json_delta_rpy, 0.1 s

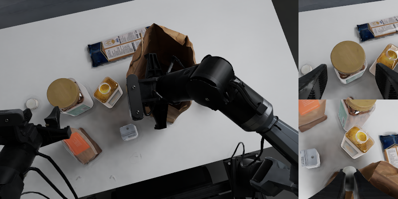R 303 8 285, 19 50 -84, 98 -11 16, 8. L 314 238 296, 69 -13 -71, -19 -98 0, 60. Camera 204 15 791, 16 -6 -99, -25 -97 2

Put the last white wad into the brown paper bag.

{"right": {"position": {"x": 10.1, "y": -10.0, "z": 1.0}, "rotation": {"roll": 0.4, "pitch": -0.2, "yaw": -0.8}, "grip": 0.04}}
